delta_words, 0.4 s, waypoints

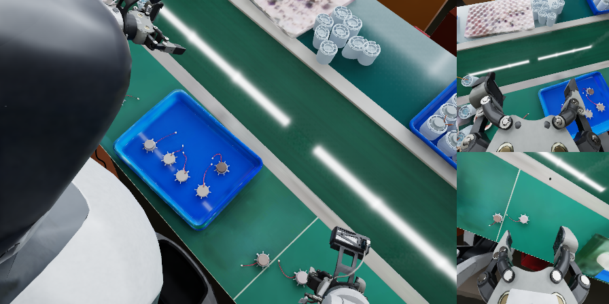R 218 823 41, 15 92 35, 93 -1 -36, 89. L -134 724 608, 72 57 39, 48 -1 -88, 121. Camera 967, 0 93 37, 100 0 0

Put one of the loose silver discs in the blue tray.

R left 24 down 56 away 5 tipnear 9 ccw 4 tipleft 4 close 14
